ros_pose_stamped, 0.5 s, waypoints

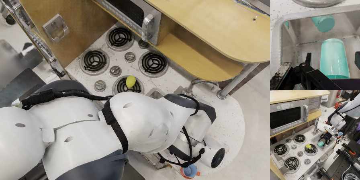R 563 -126 40, 6 74 -67, 99 -10 -2, 73. Camera 332 -240 960, 26 26 -93, 70 -71 0
pose: {position: {x: 0.5630, y: -0.1264, z: 0.0405}, orientation: {x: -0.679, y: -0.611, z: -0.297, w: 0.278}}
gripper: {position: 0.0729}

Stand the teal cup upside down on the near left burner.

pose: {position: {x: 0.5664, y: -0.1262, z: 0.0437}, orientation: {x: -0.679, y: -0.613, z: -0.299, w: 0.272}}
gripper: {position: 0.0724}
